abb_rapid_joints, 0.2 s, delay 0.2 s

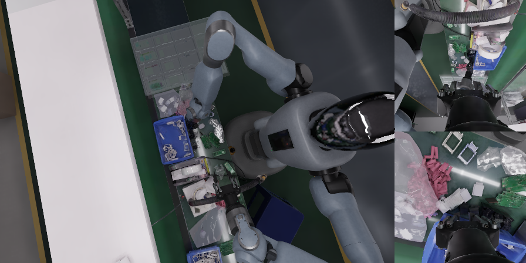R joints -116 -61 44 113 -39 9 -16, 430 -216 19, 25 8 -96, -31 95 0, 25. L joints 80 41 -59 -115 90 -16 -52, 358 50 368, 0 -71 -70, 100 0 0, 45. Camera 436 -23 1200, -4 -13 -99, -96 27 0
T_ROB_R: MoveAbsJ [-116.4,-60.7,44.3,113.1,-38.9,8.7,-15.8], vmax, fine, tool0;
T_ROB_R: g_MoveTo 24.5;
T_ROB_L: MoveAbsJ [80.3,40.6,-59.4,-115.0,89.5,-16.2,-51.6], vmax, fine, tool0;
T_ROB_L: g_MoveTo 44.9;

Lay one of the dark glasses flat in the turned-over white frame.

T_ROB_R: MoveAbsJ [-115.4,-60.5,44.2,113.7,-38.6,9.2,-15.8], vmax, fine, tool0;
T_ROB_R: g_MoveTo 25.1;
T_ROB_L: g_MoveTo 44.8;
